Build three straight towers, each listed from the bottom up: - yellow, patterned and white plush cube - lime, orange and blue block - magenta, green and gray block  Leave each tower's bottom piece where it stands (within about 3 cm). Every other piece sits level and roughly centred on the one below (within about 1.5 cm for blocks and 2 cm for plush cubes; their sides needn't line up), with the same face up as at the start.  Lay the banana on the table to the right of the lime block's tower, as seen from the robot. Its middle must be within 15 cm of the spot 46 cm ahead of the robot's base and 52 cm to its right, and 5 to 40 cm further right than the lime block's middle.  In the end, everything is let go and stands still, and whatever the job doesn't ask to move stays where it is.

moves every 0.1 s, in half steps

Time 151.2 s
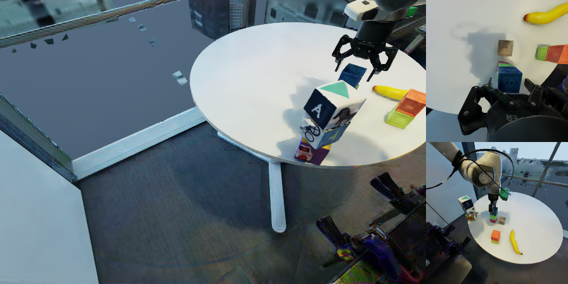C551 R604600388500600497575498434088e622467294

R501506506
R501502506
R501502506
R501502506
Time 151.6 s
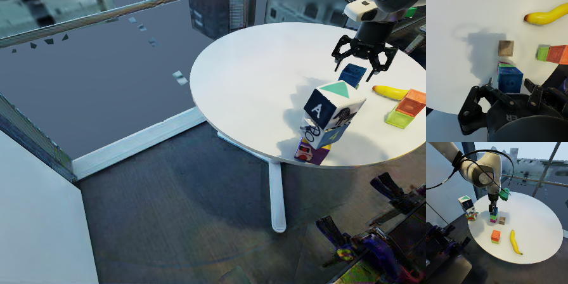C551 R603600389500600498575498434088e622467294

R502504504
R502504499
R503504496
R502502495
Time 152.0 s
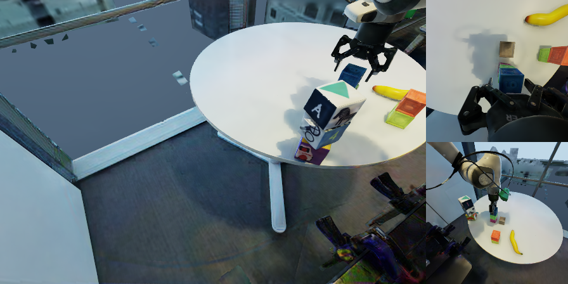C551 R604601389500600499575500434088e622467294

R501498497
R501498497
R501496497
R501496497
R501496497
R501496497
R501496497
R501496497
R501496497
R501496497
hold
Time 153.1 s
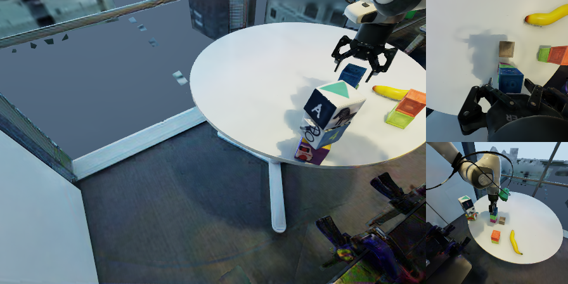C551 R604601389500600499575499434088e622467294

hold
hold
hold
hold
hold
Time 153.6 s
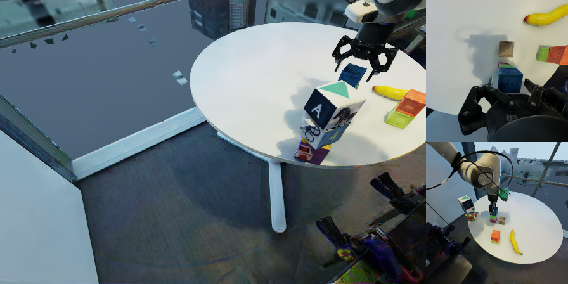C551 R604601389500600499575499434088e622467294

R501500502498500501460
R501500502498500501460
R499500503498500501460
R498500501498500501460
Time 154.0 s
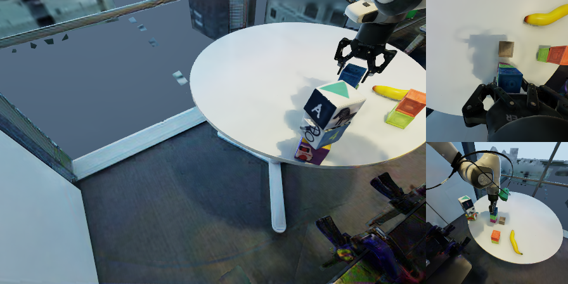C551 R604601389500600499575499434063e622467294

R498500501498500501460
R498500501498500501460
R500488500498500501460
R502478499498500501460
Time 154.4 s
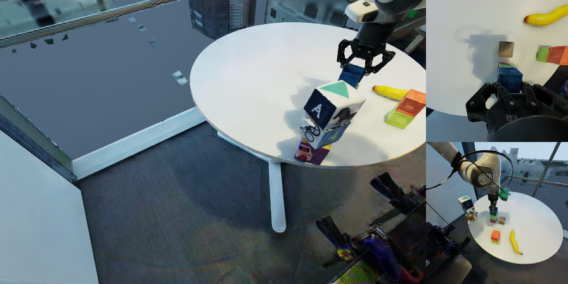C551 R604600389500600499575499434048e622467293

R522468490498498501460
R541460483
R564464472
R581472461
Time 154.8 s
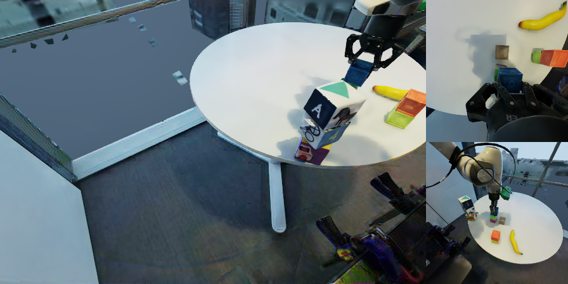C551 R610596388501600499574499433048e624464291

R590482452
R590490447
R588492448
R584494450
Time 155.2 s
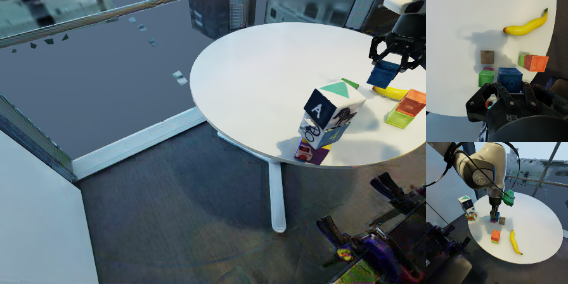C551 R624595382501600497574497433048e628461286

R582492454
R583492455
R582494458505498502490
R575496462505498502490
